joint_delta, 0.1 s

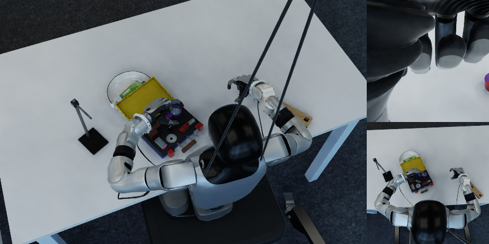R joints -14 -49 19 -7 -32 16 37, 336 -171 77, -1 61 -79, 99 9 5, 50, tips -37 64 133, -36 128 131, -32 75 77, -47 78 73, -57 80 60. L joints -21 54 -37 4 -4 -30 -17, 278 58 135, -32 -78 -53, 77 -54 34, 51, tips 10 66 135, 8 131 131, 14 82 77, 29 84 75, 42 84 66. Camera -418 243 1305, 49 -14 -86, -28 -96 0

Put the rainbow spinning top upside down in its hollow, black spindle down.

R450495498607492504499504t500500500i500499500l500500500 L541496528459507506574505t500500500i500500500l500500500
